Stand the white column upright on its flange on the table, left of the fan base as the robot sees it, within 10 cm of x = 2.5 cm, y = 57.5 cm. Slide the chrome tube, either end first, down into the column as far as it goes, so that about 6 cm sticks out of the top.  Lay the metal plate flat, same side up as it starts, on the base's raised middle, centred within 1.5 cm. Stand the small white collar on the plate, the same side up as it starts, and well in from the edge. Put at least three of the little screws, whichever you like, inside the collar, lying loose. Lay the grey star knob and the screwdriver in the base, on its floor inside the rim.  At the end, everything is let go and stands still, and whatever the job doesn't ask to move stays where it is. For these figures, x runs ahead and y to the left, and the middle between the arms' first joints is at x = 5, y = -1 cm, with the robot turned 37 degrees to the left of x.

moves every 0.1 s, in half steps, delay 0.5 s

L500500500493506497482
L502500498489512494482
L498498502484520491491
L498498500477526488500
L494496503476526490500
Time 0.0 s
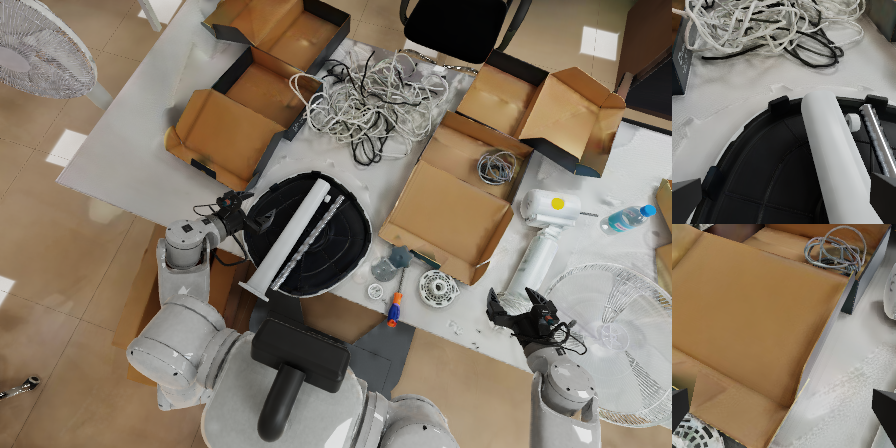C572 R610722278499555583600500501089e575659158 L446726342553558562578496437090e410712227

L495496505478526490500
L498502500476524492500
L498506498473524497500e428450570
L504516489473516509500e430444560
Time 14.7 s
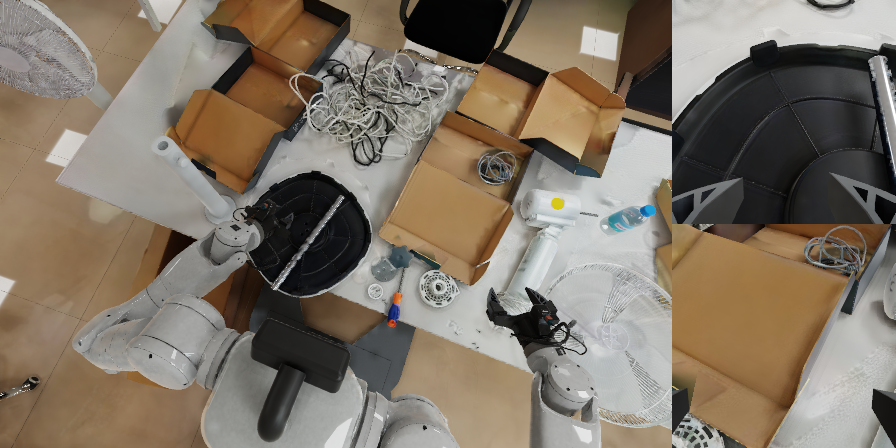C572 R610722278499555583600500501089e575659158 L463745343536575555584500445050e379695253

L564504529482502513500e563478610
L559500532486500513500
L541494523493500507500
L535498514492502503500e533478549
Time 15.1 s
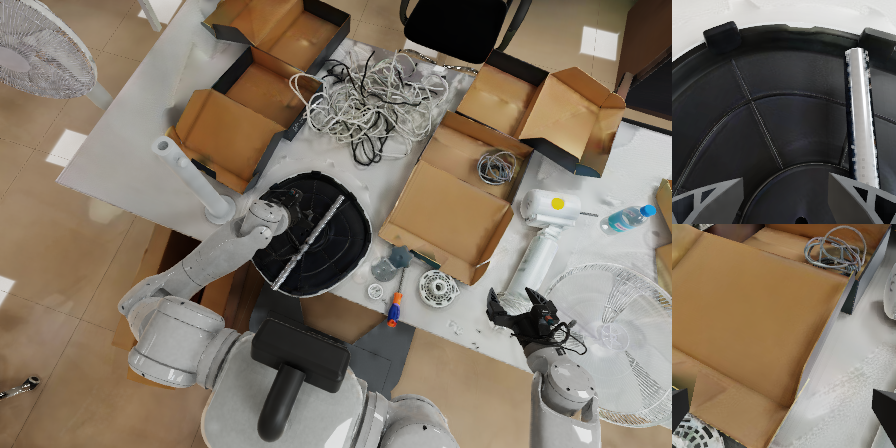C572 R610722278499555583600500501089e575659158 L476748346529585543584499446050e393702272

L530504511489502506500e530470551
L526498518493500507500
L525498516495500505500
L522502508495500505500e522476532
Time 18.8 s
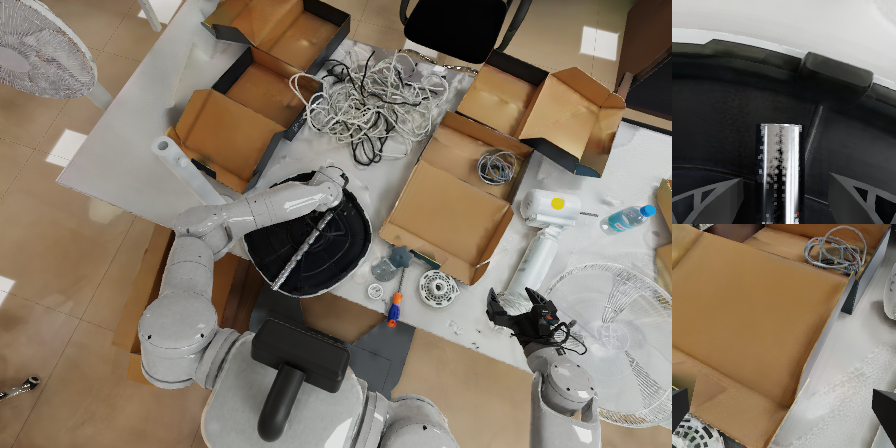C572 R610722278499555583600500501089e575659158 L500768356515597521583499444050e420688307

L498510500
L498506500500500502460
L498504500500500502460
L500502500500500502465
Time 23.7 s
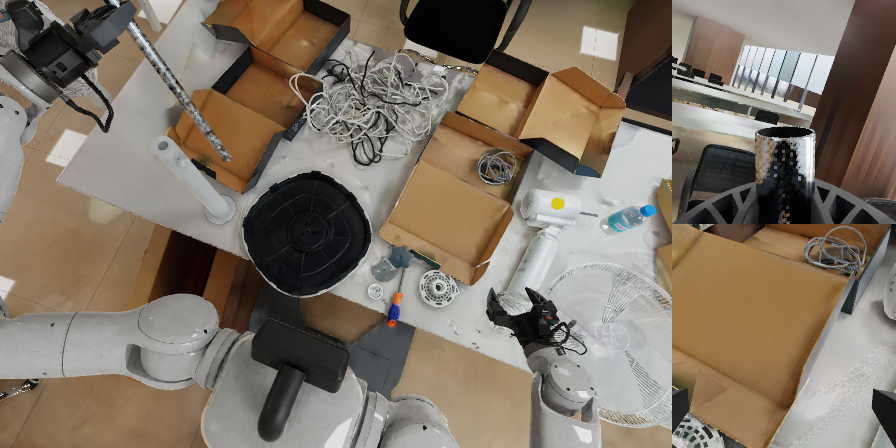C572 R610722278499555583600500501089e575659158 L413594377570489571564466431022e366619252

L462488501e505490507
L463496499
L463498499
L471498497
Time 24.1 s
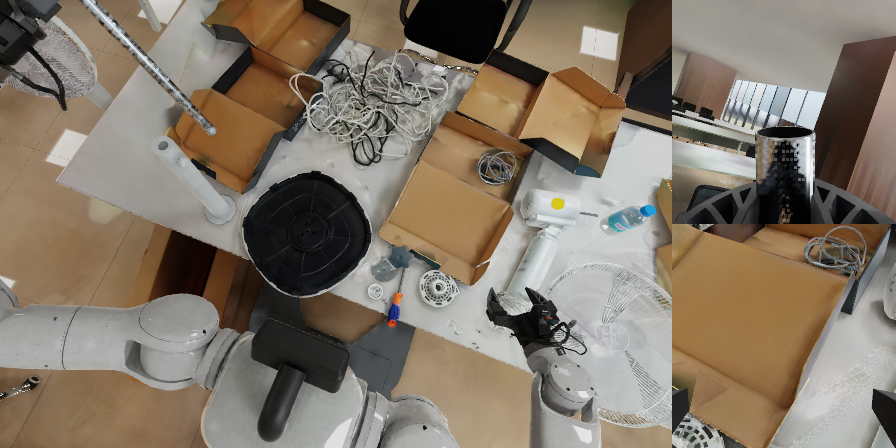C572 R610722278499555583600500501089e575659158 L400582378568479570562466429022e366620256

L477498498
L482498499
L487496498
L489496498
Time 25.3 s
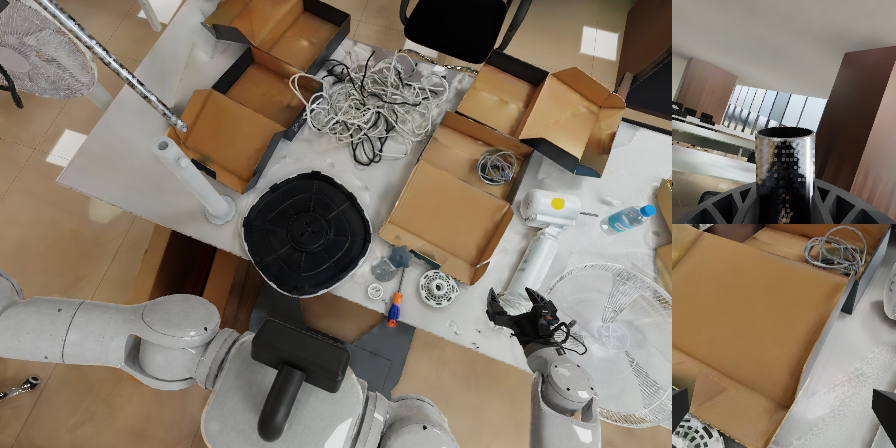C572 R610722278499555583600500501089e575659158 L385581378568478570562465429022e366620260

L502496498
L502496498
L502496500
hold
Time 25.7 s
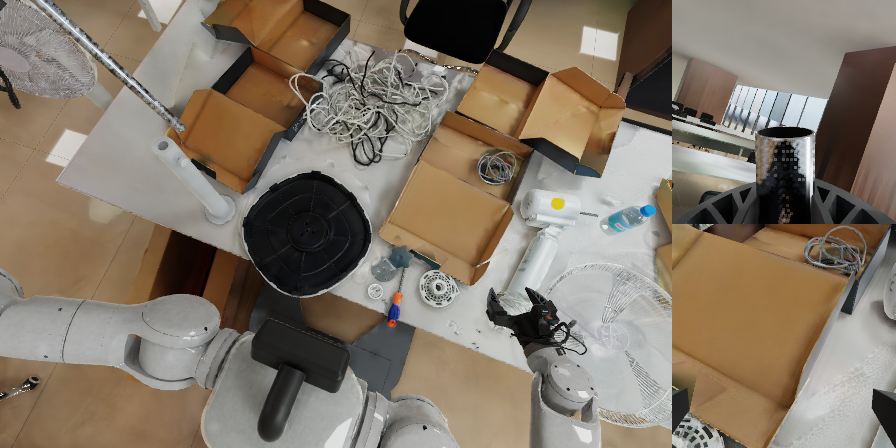C572 R610722278499555583600500501089e575659158 L385582378568478570562465429022e366620260

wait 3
L500502500497502505490
L500502500493504507490
L498502502488506514490
L500504502484508521490
L499504506488504514490
L499506508495500505490
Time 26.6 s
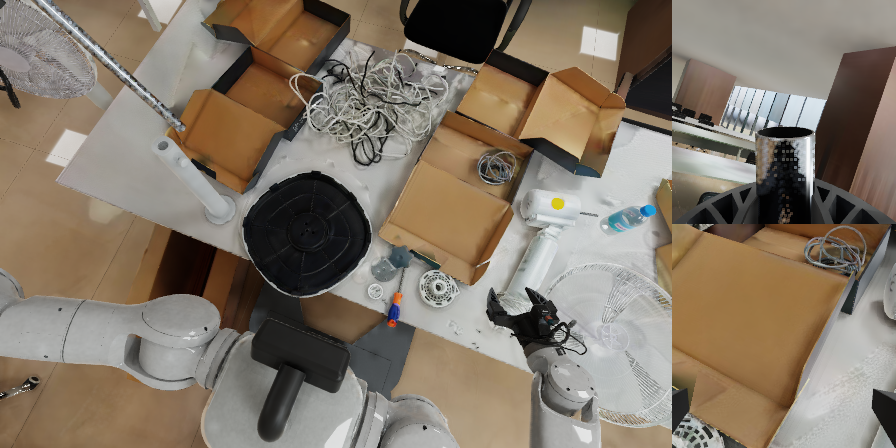C572 R610722278499555583600500501089e575659158 L385581377569479569561466429022e367619262

L501506504
hold
hold
L498512500
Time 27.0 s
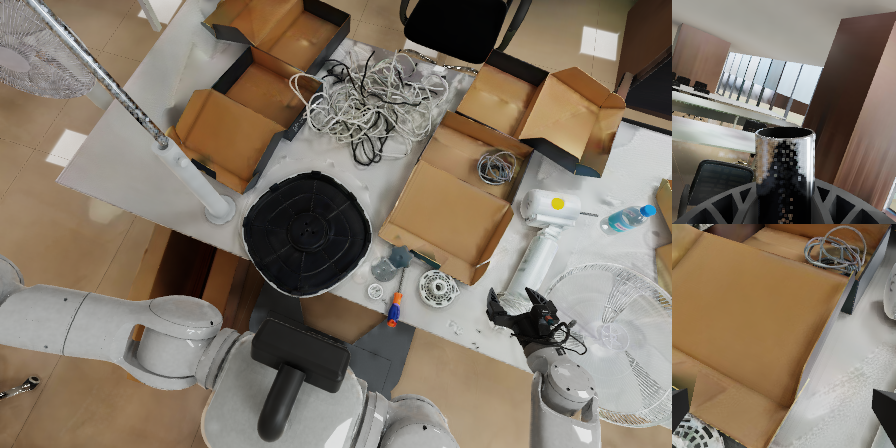C572 R610722278499555583600500501089e575659158 L385581377574492567561466429022e370615266

L496526503
L495532507
L494528509
L507514493507500507490
L520504478513500514490
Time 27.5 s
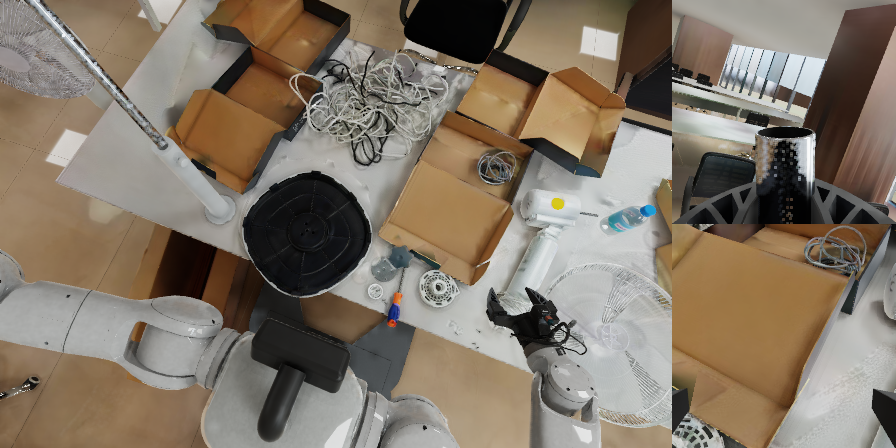C572 R610722278499555583600500501089e575659158 L385582378574493567561466429022e370615267

L532490462515500514490
L537486457517500513490
L540486452517502513490
L538490452514500512490e490510447
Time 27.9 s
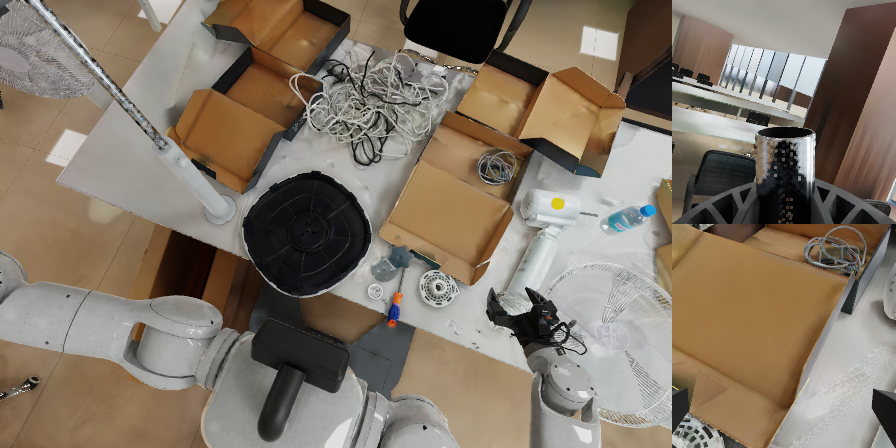C572 R610722278499555583600500501089e575659158 L384588379574493567562468429022e369617265

L533494457512500510490e493510450
L529494460512502508490
L523498471510500508490
L513500483505500505490
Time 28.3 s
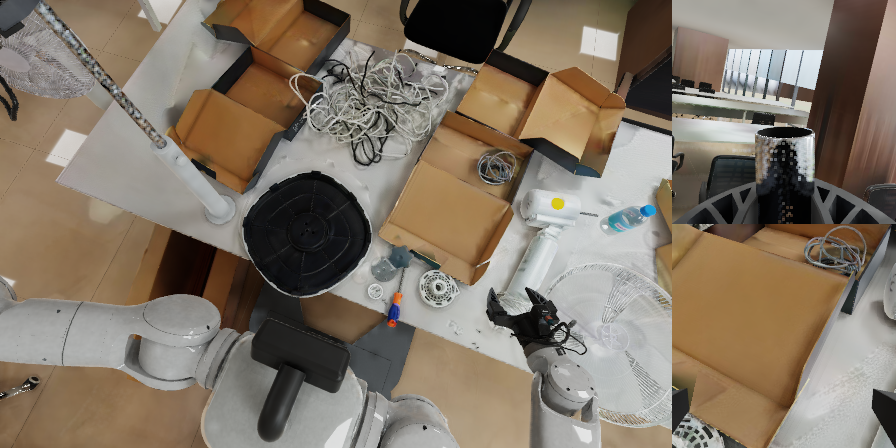C572 R610722278499555583600500501089e575659158 L392587371575493566565483426022e367617256

L510498486505500503490
L512500486
L512500486505498503490
L510500488
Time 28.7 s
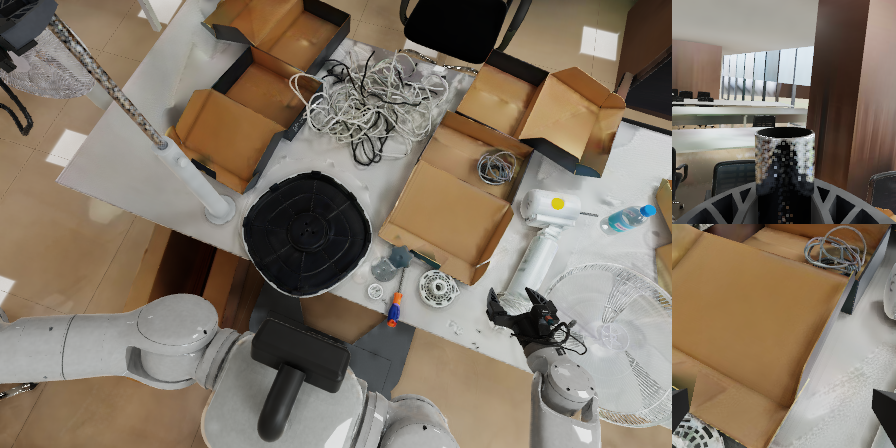C572 R610722278499555583600500501089e575659158 L398587364575493566565493425022e366618248

L508500490503500504490
L506498491
L508498490502500502490
L508500490504500501490
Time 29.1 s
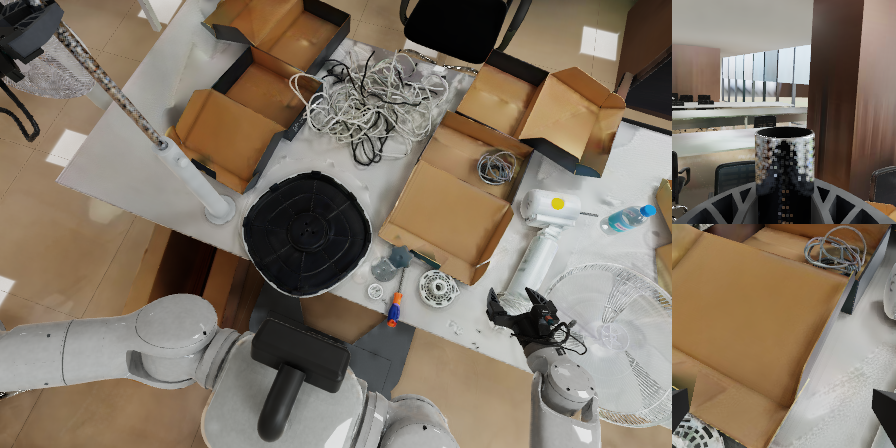C572 R610722278499555583600500501089e575659158 L400587361575493566566496425022e366618245

L507500493
L503500495
hold
hold
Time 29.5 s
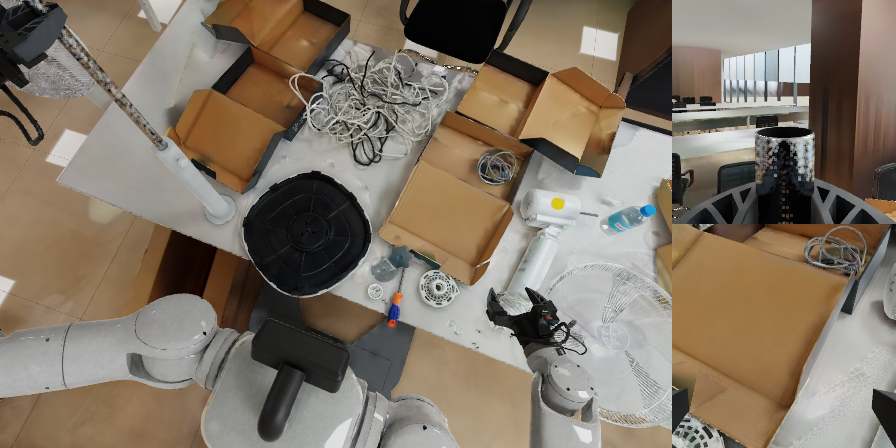C572 R610722278499555583600500501089e575659158 L401587360575494566566498425022e366618243

hold
L502526500
L500554500
L500570500
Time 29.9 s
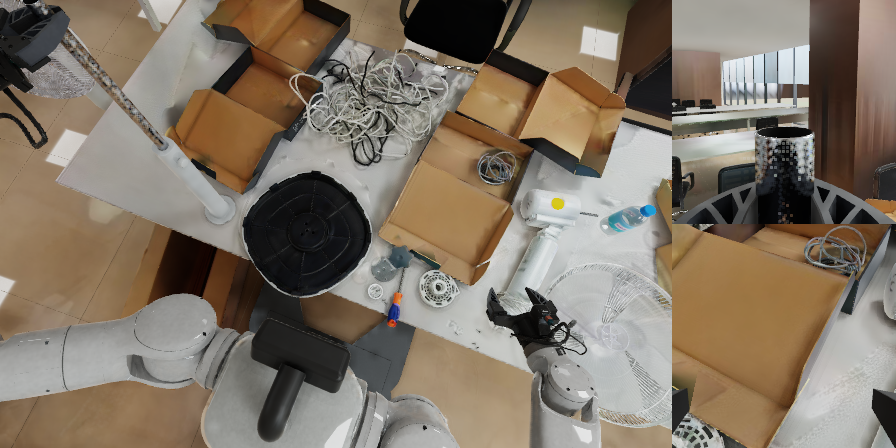C572 R610722278499555583600500501089e575659158 L402587359575493566566499425022e366619241

L500572498
L500572498
L500550498
L500552498e503496493
L500564498e503496493
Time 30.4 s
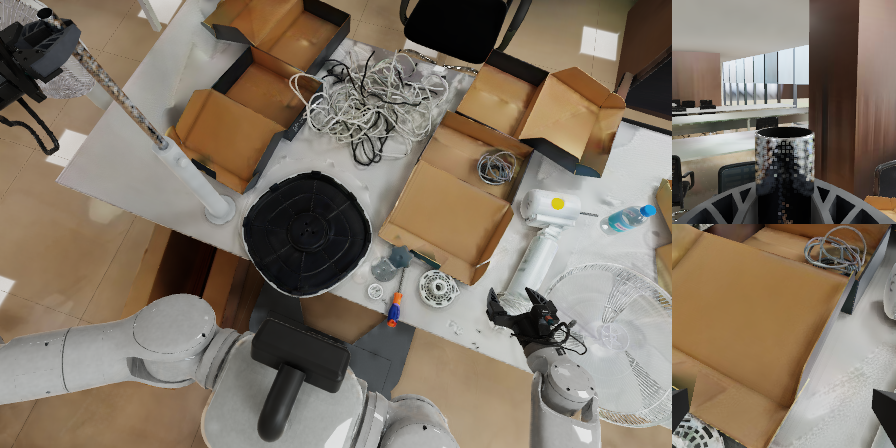C572 R610722278499555583600500501089e575659158 L402596359575493566566500425022e366621240

L502578500
L502554500
L502552500
L502566500
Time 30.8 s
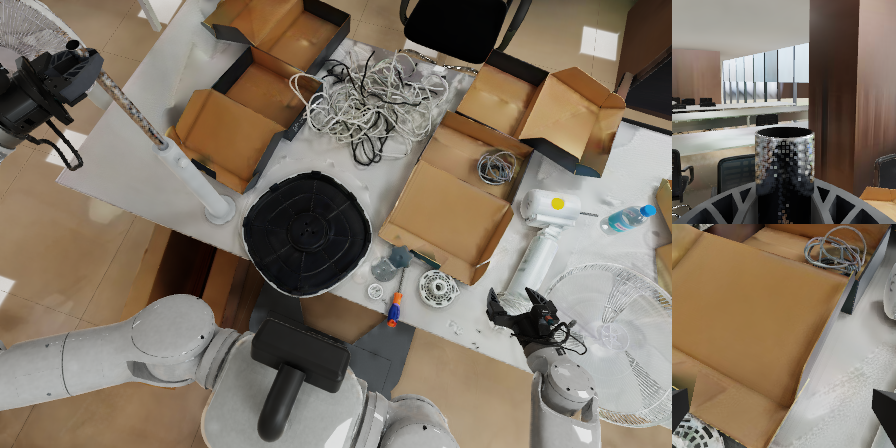C572 R610722278499555583600500501089e575659158 L402608359575492566566500425022e365623237

L504576499
L504552499e504488509
L504552499e505482513
L502572500
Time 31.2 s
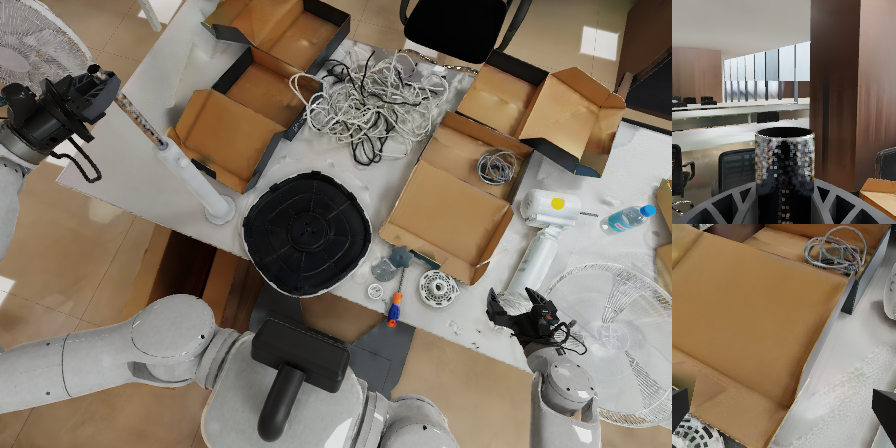C572 R610722278499555583600500501089e575659158 L402620359575492566566500425022e365623237

L502580500
L504556499
L504556499e503482526
L504562499e505478536
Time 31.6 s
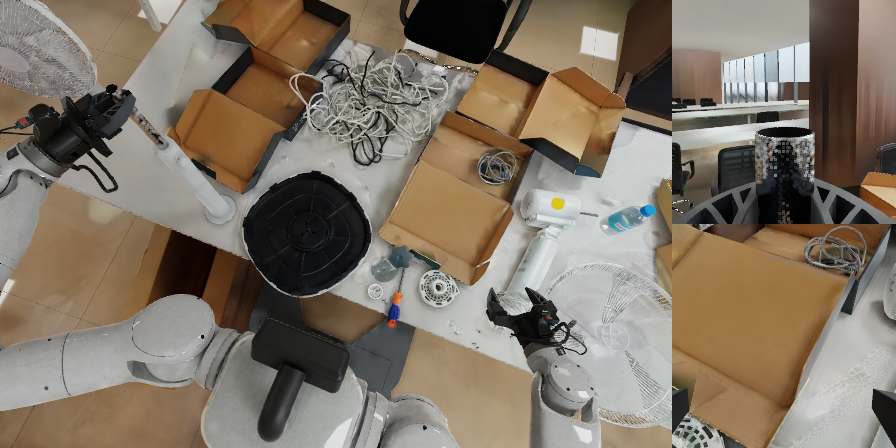C572 R610722278499555583600500501089e575659158 L402632358575492566566501425022e365624238

L502572500494502503490
L502556500
L500538500
L500530500e507480529
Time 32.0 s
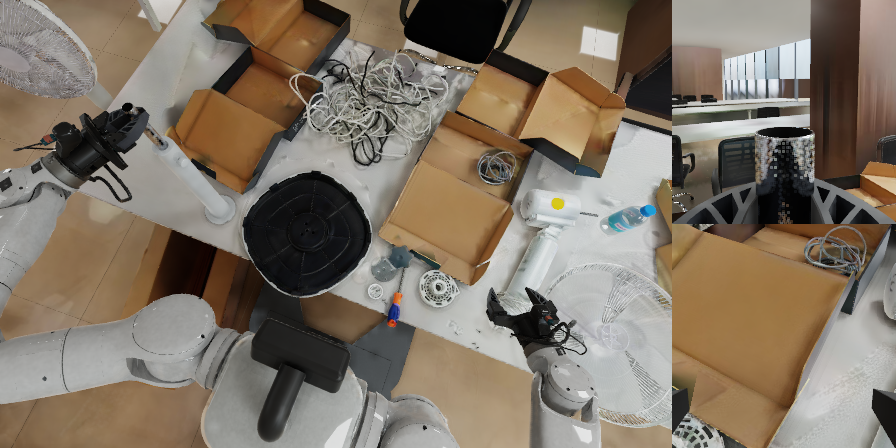C572 R610722278499555583600500501089e575659158 L402644358575491566566501425022e364623241

L500528500e510474533
L502534500
L502526498
L500518500
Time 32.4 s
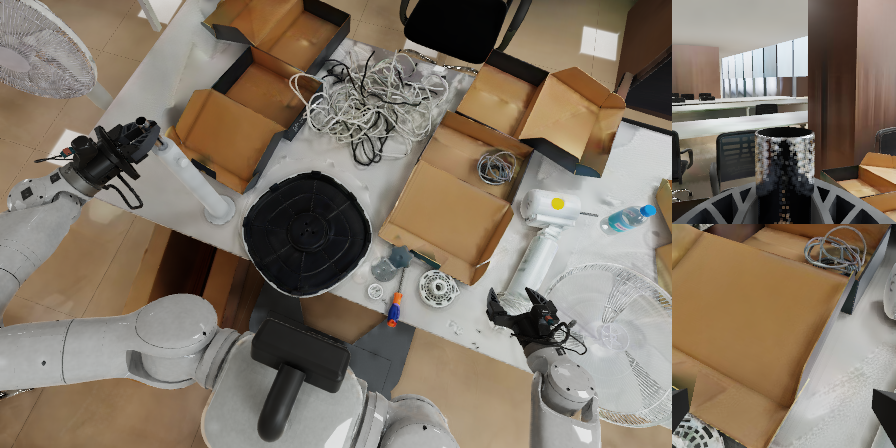C572 R610722278499555583600500501089e575659158 L402655358575493565566500424022e365621247

L500514500e508486521
L500512500e508482523
L500518500
L500516500
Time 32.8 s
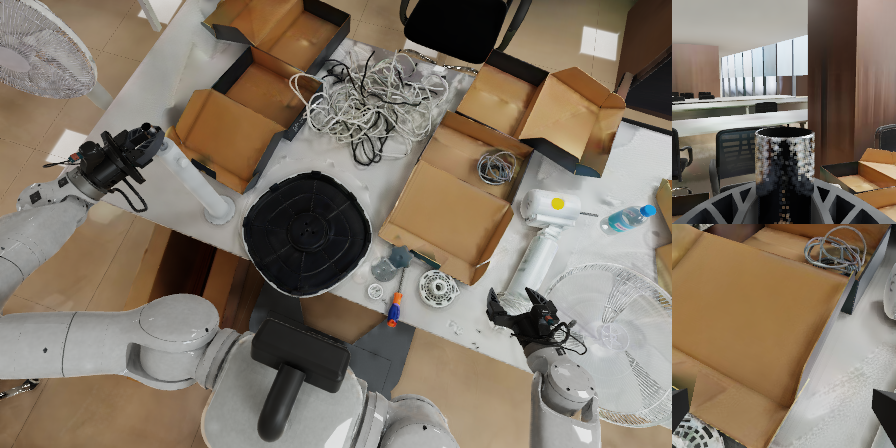C572 R610722278499555583600500501089e575659158 L402659358575493565566500424022e366619251

L500512500
L500508498
L500504498e505492507
Le505490507
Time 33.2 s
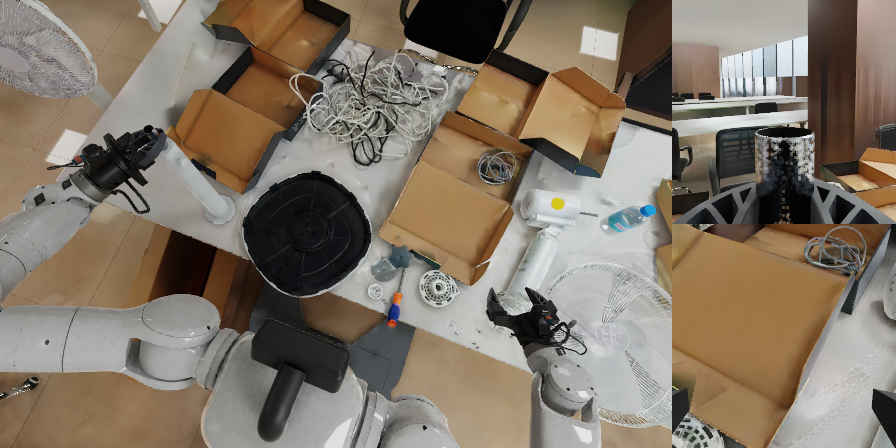C572 R610722278499555583600500501089e575659158 L402661358575493565566500424022e366618254

hold
hold
hold
R501508492495492497460 L500502500498500500539
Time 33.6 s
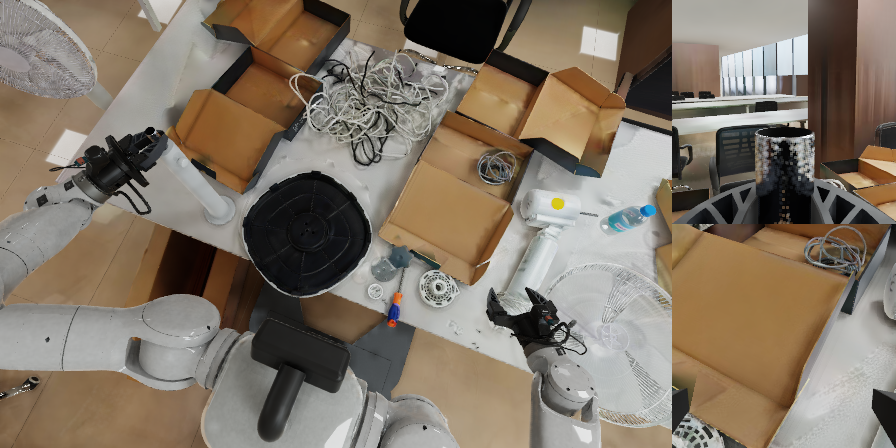C572 R610722278499555583600500501089e575659158 L402662358575493565566500424022e366618255

R499514484493484493460 L500502500498500500539
R503518481490480492460 L483484483500500500530
R505520481488480490464 L464464468502500500510
R505518481488480490476 L453454464e515468471
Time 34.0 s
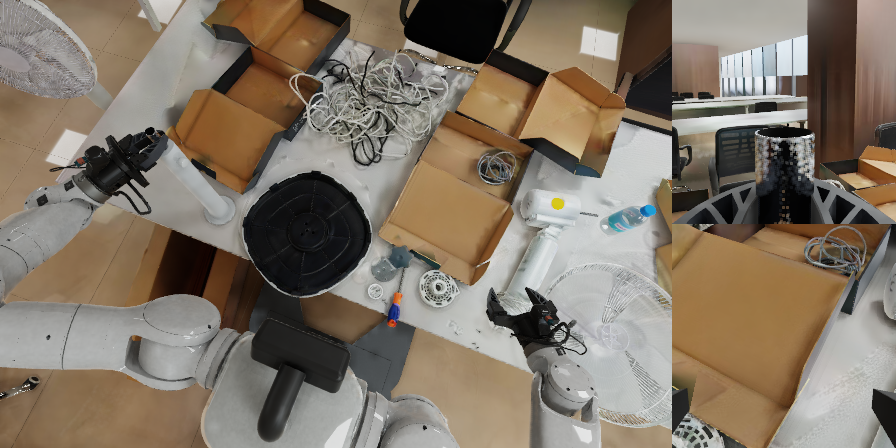C572 R610722278499555583600500501089e576659158 L402662358575493565565500424022e367617255

R502512487493488495490 L467468478e511476484
R504512489495488495500 L467474478
R501516484492482491500 L461464467
R503518481488480490500 L451452464
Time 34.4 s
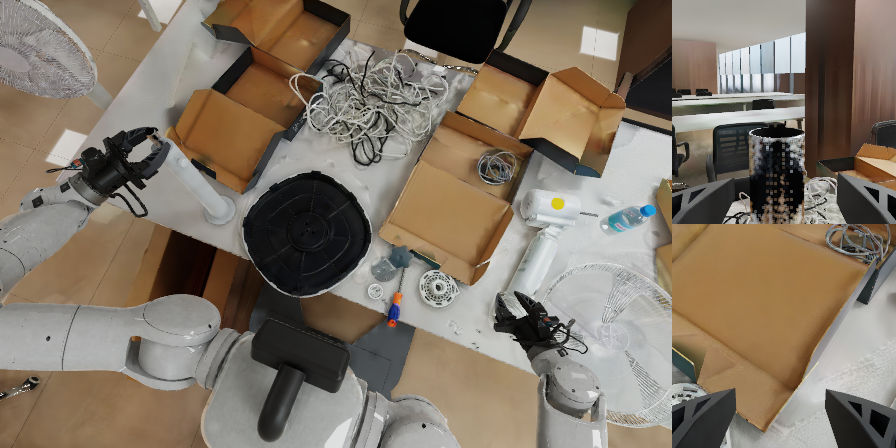C572 R609726274491561579599495515030e577658160 L399660355576494565565500424059e368615254

R502512487493486493500 L465464474
R503516483490482492500 L484482491
R503528471484472489500 L498494498
R504530469483468487500 Le495510487
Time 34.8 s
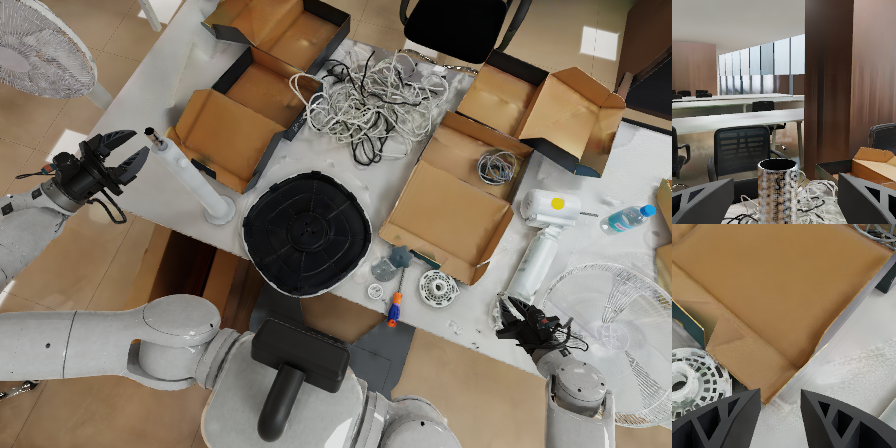C572 R609729271486566574596491527020e579656161 L392654348576494565565500424059e369612249

R504530469483468485500 Le495512485
R502530469483468485500 L500494502
R503528471483466487500
R502530469483468487500
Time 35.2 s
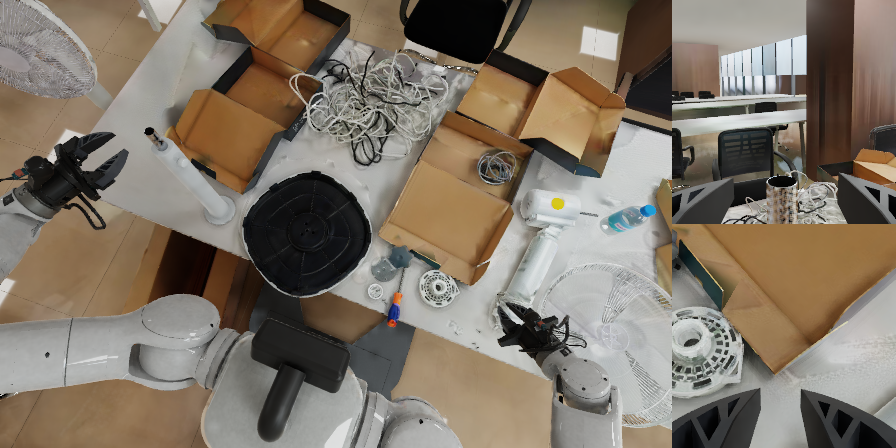C572 R609733267479573565590488543020e582654164 L388650345576494565565500424059e370611245

R504530469483468487500
R502530469483468487500
R503528471483468485500
R500528469483468487500 Le495510487
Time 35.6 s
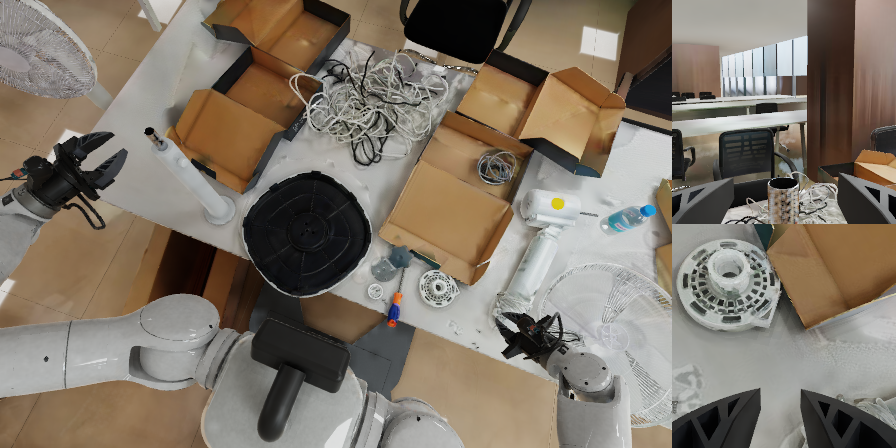C572 R609740260473583549575486565020e585653168 L387649345575493565565500424059e369612243

R500528469483468487500 Le495510487
R503528471483470487500 L498496500
R500524476486474490500
R496518480489478494500
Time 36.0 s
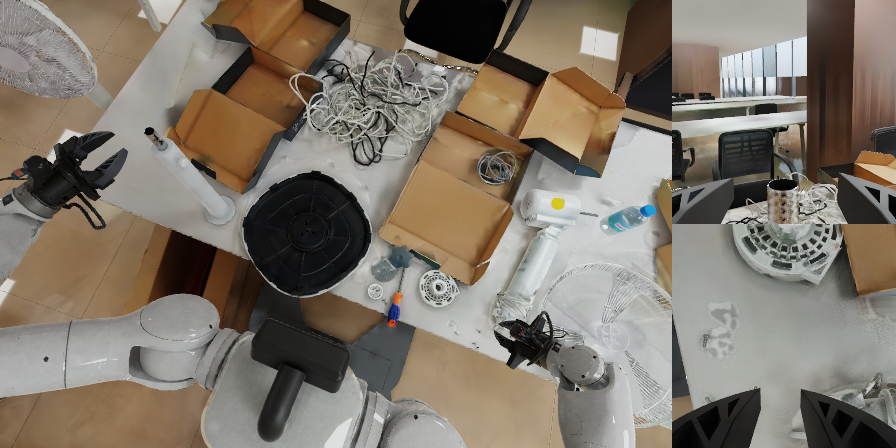C572 R610746253473591532556488582020e588652173 L388649345575493565565500424059e369612243

R496510489493488497500
R497510492495490497500
R498512490495488495500
R498510490495490495500
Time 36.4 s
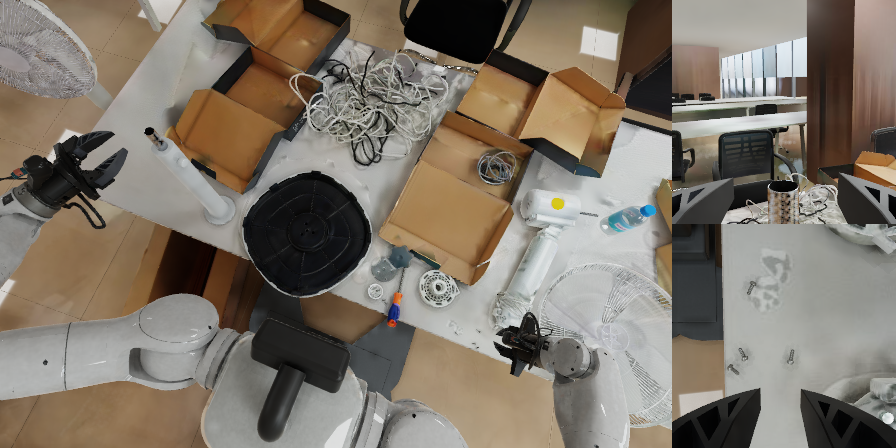C572 R611751247477596516536493593020e590651176 L387649345575493565565500424059e369613242

R499508492495492497500
R497508492495492497500
R499508492495492497500
R497508492496492499500 Le498506490
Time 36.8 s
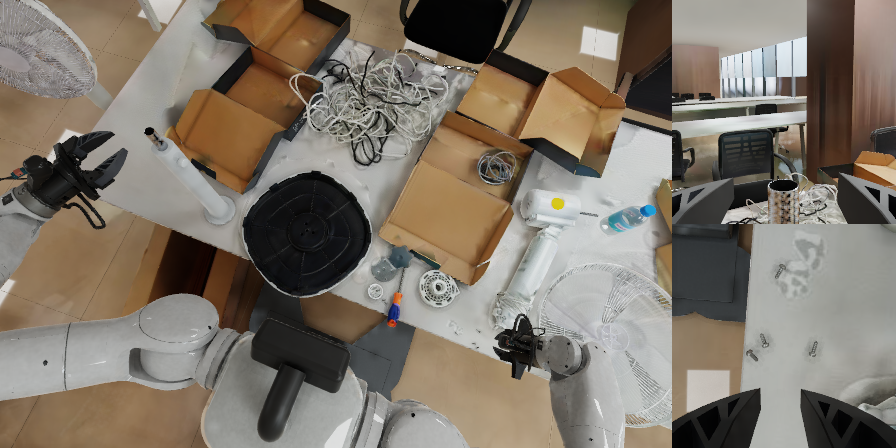C572 R611754245479597509527497596020e591651177 L387649345576493565565500424059e369613242

R497506492496492499500 Le498508490
R499504494
hold
hold
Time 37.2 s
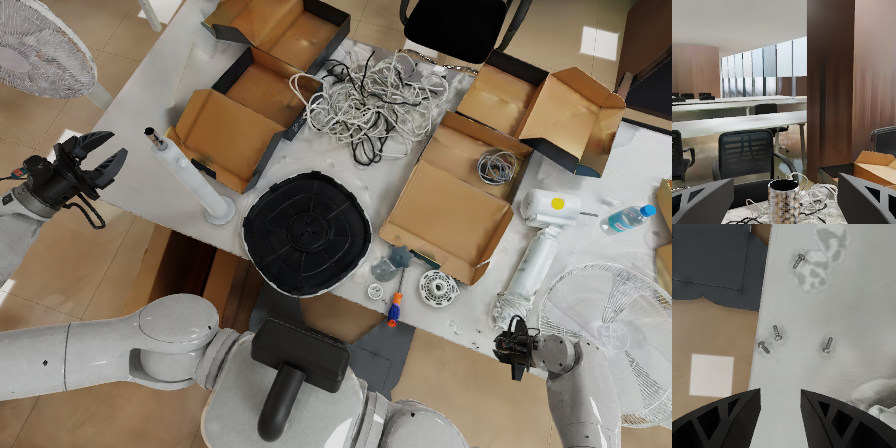C572 R611755243482598506522499597020e591651178 L387649345575493565565500424059e369614242

hold
R493522518500506500500
R488542535500514500500
R487550539498514500500
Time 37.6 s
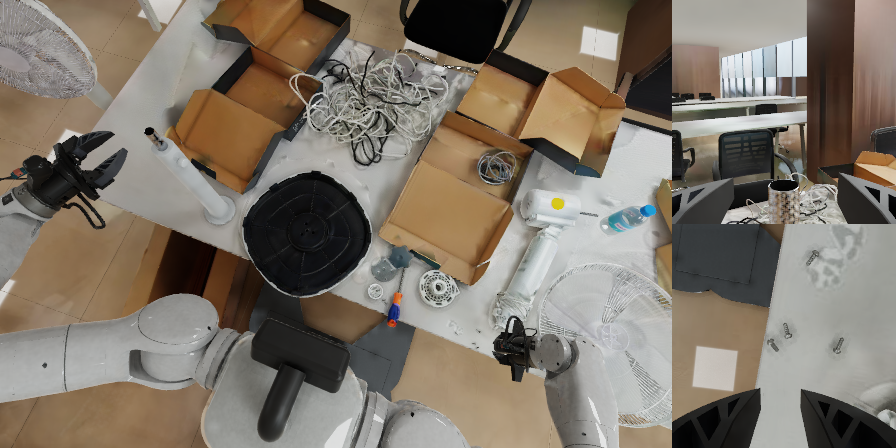C572 R611756242482598503519500598020e592651180 L387649345575493565565500424059e368614241

R492546532498512500500
R493536526500510500500
R495530519500508500500
R497524515500508500500
R498520513500506500500
R499510506
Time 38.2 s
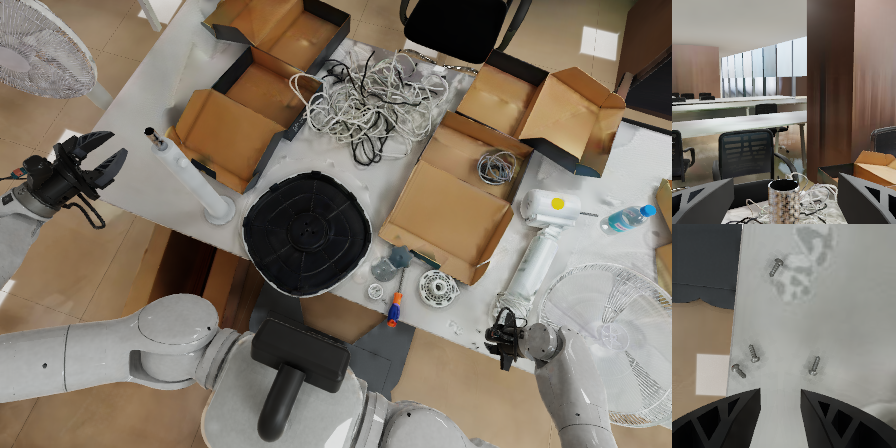C572 R608765250482598505528500596020e595652187 L387649345575493565565500424059e368615241

R502510502
R502512502
R500514500
R500512502
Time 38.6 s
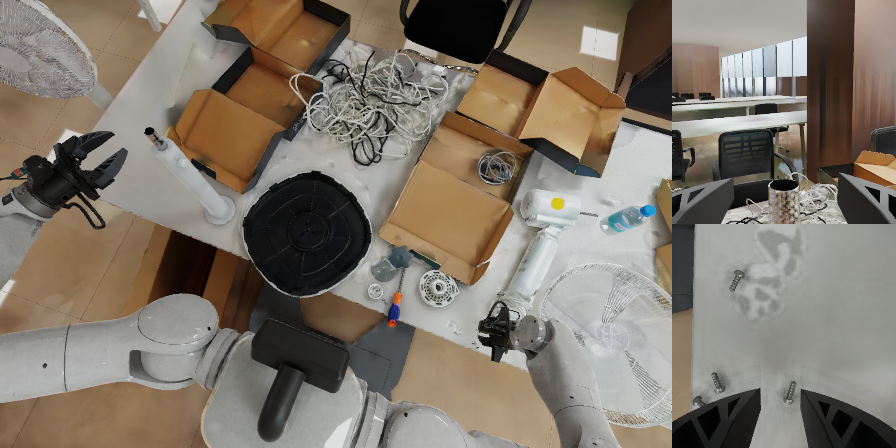C572 R607770253482598506533500594020e597653193 L387649345575493565565500424059e368615241

R502512500
R502512502
R502508500
hold
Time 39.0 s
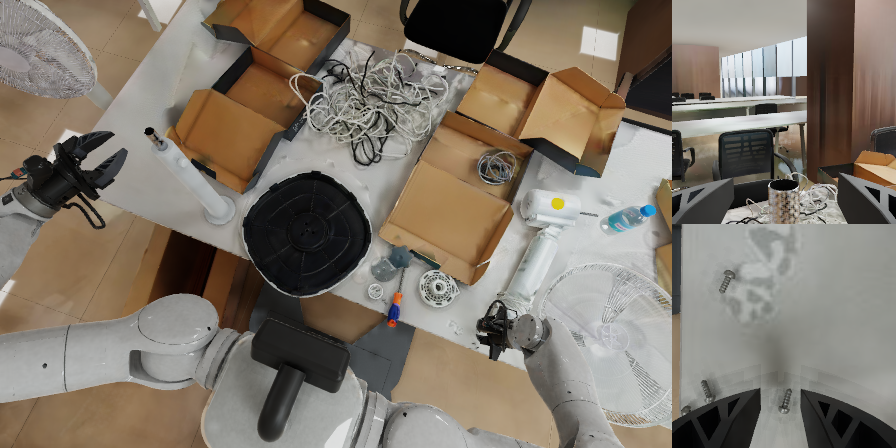C572 R607772254482598506534500594020e597654196 L387649345575493565565500424059e368615241

hold
hold
hold
hold
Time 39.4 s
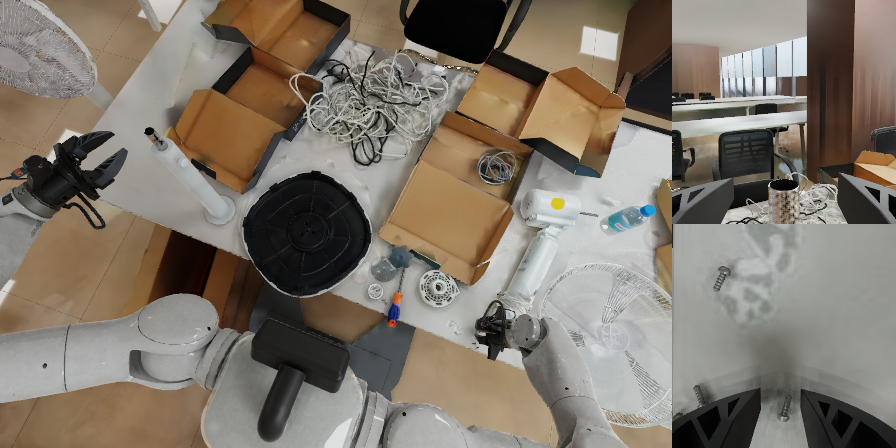C572 R607774254482598506533500594020e598654197 L387649345575493565565500424059e368615241

R500502502
R500504500
hold
R500504500
hold
R500504500
hold
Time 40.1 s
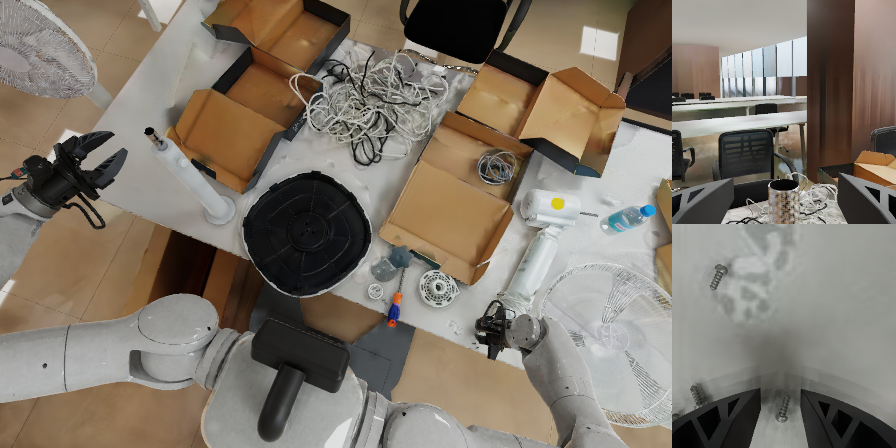C572 R607774254482598507534500594020e598654198 L387649345575493565565500424059e368615241

R500504500
R500504500
R500504500
R500504500
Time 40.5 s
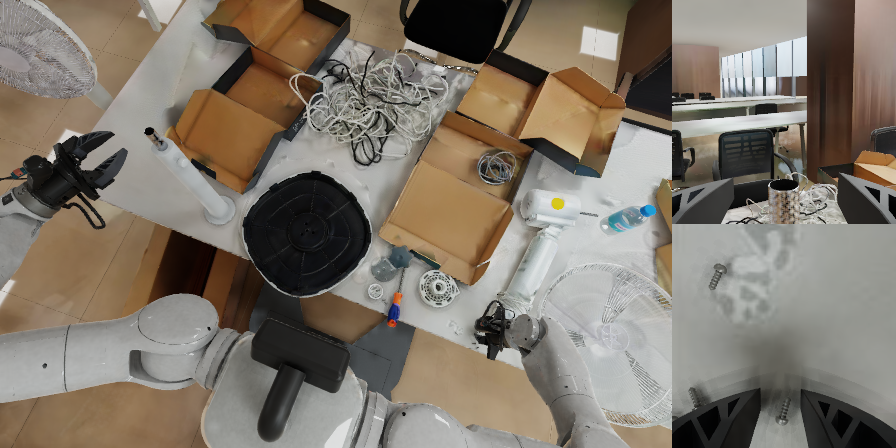C572 R607775254482598507534500594020e598654198 L387649345575493565565500424059e368615241

R500504500
R500504500
R500500500
hold
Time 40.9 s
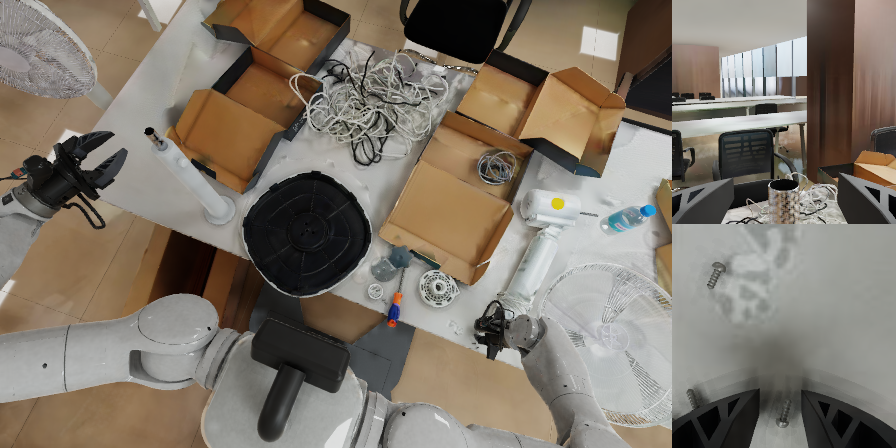C572 R607776254482598506534500594020e598655198 L387649345575493565565500424059e368615241

R500498500
R500496498
hold
R502498500500500500485
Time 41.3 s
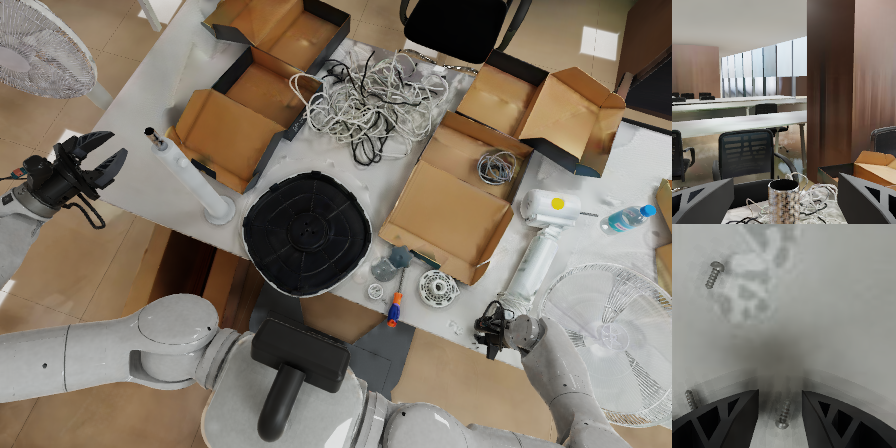C572 R607776254482598507534500594021e598655199 L387649345575493565565500424059e368615241

R500498500500500500485
R500498500500500500494
hold
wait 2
R500500500500500500506
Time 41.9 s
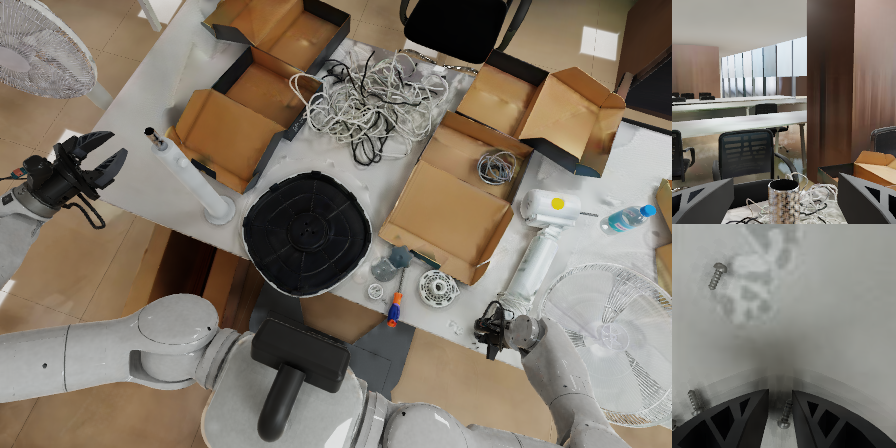C572 R607776254482598507534500594005e598654198 L387649345575493565565500424059e368615241

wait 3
R496474503
R492446503
R474418515
R457404520
R441438531
R435476532502498500500
R430492529500496502500
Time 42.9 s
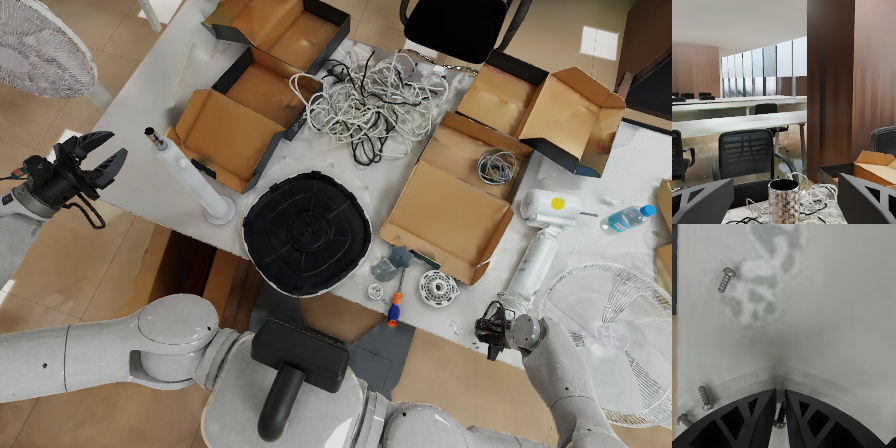C572 R606770254482598506534501594005e597653195 L387649345575493565565500424059e368615241

R449494524
R451498521502496500500
R440498525
R426500528500494502500
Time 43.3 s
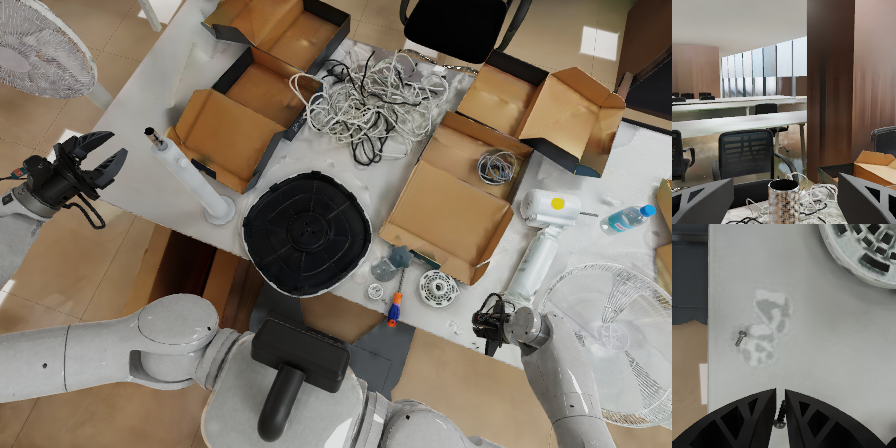C572 R596758258483598506534501594005e595652188 L387649345575493565565500424059e368615241

R446502518
R448500518
R437500524
R426500528500496500500
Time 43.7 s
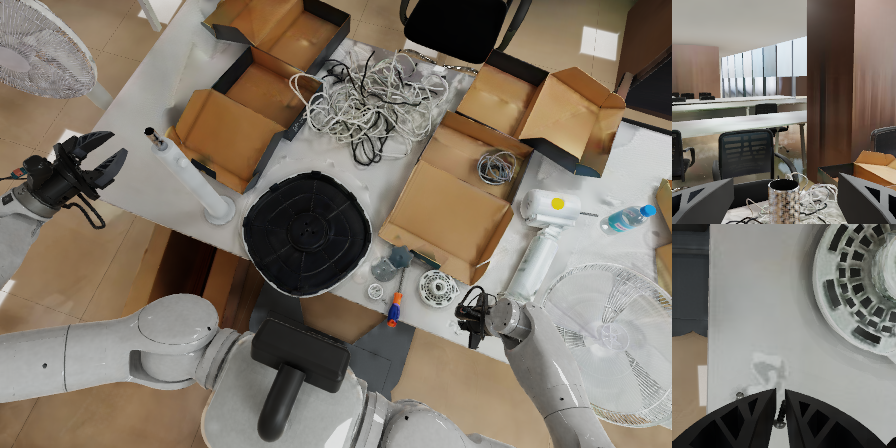C572 R585757263483598506533499594005e596652191 L387649345575493565565500424059e368615241

R448502518
R446500518500496502500
R439500523
R428498528500494502500
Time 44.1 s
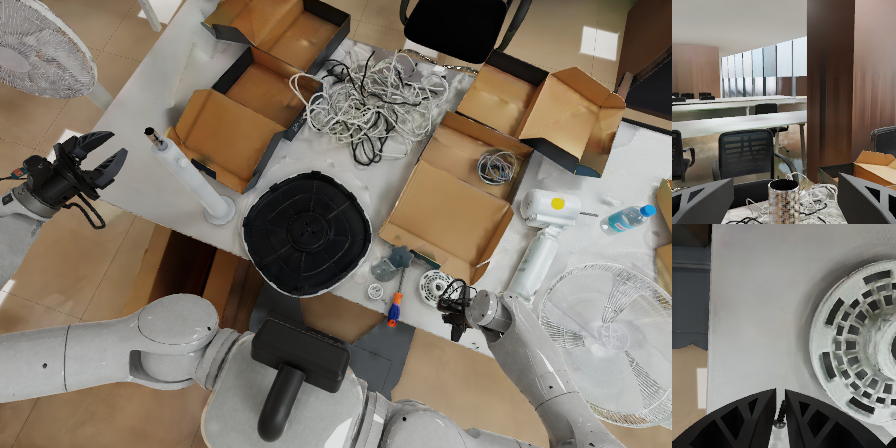C572 R574757268483598506532500595005e598652197 L387649345575493565565500424059e368615241

R449500520
R447500520
R437500524
R429498525500494500500
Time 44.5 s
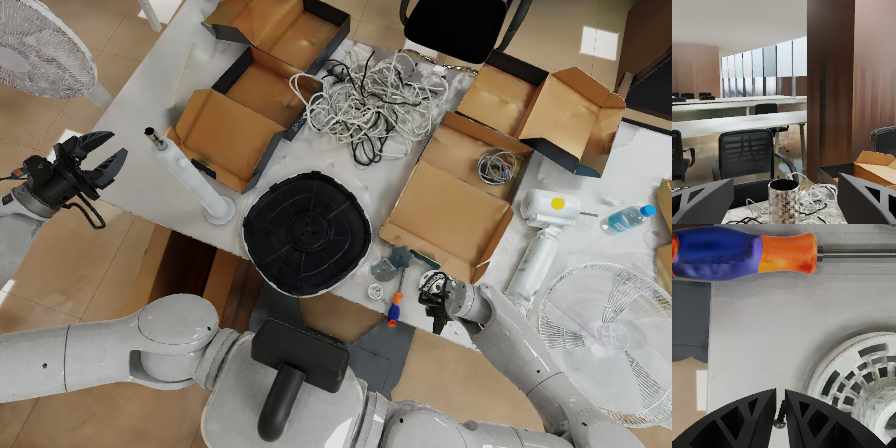C572 R562757272483598506531500595005e599653205 L387649345575493565565500424059e368615241

R448500518
R456500516
R460500516
R462500515
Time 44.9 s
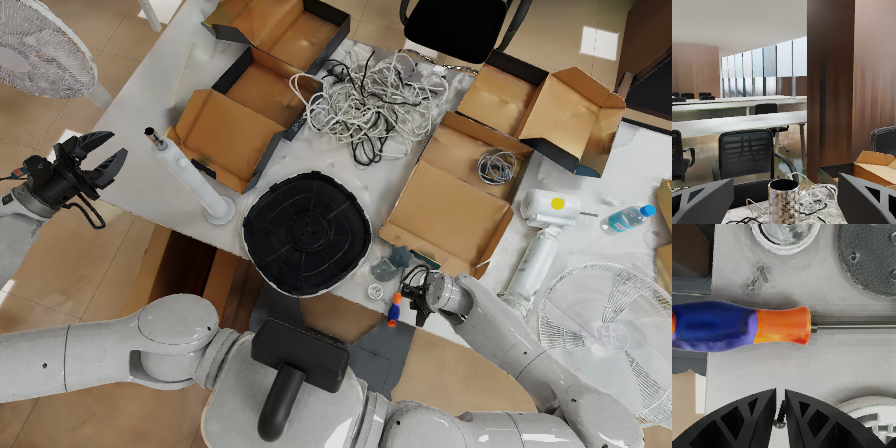C572 R551756277482598506530500595005e598654215 L387649345575493565565500424059e368615241

R470502512
R477502508
R483502507498498500500
R485502507e494494521
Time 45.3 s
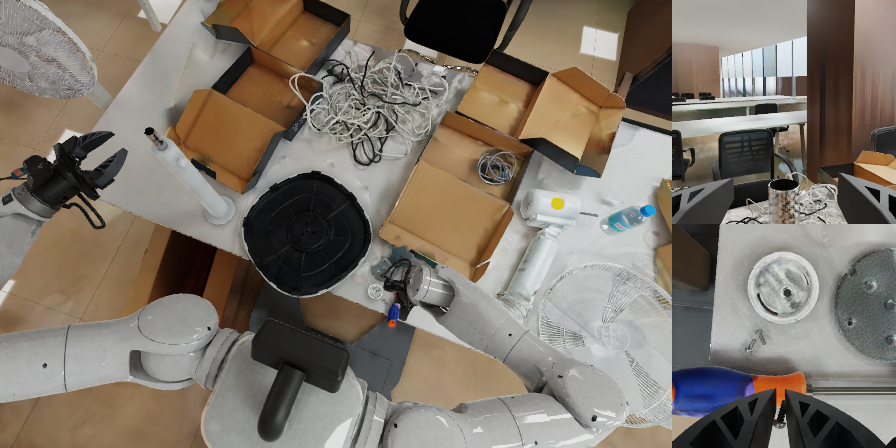C572 R541756281483598505528500596005e597656224 L387649345575493565565500424059e368615241

R487500506
R491500506
R491502506
R489502506
